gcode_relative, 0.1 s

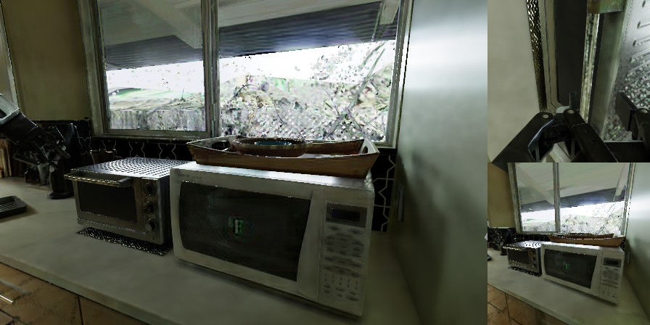R 406 274 312, 60 -17 -78, 80 9 60, 43. Camera 39 -599 447, 86 48 -19, 49 -87 0

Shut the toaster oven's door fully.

G91 G1 X0.3 Y-0.6 Z0.2 A0.0 B0.0 C0.0 S43.6
